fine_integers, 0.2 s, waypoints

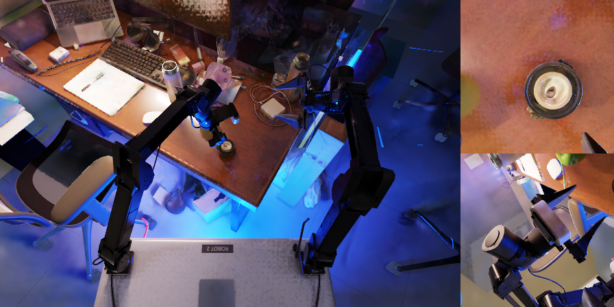R 415 -183 277, 26 91 -33, -54 -15 -83, 85. L 419 7 107, 14 -30 -94, -94 -34 -3, 85. Camera -111 -26 872, 50 -2 -87, 0 -100 2
41455,-18326,27736,-17657,7191,1516,8453,41887,651,10714,24067,-16909,4410,8474

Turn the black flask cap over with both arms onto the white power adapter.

41455,-18326,27736,-17657,7191,1516,8510,40309,-319,9564,23487,-17716,3341,8568
